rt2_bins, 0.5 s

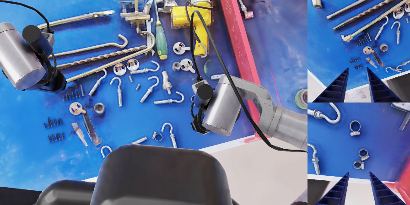R 253 -171 54, 0 0 -100, 47 -88 0, 46. L 300 275 170, 0 0 -100, -9 -100 0, 40. Camera 134 -13 1162, 15 1 -99, 8 -100 0

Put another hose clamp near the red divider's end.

0 125 126 126 127 128 112 139 128 128 128 128 128 128 156
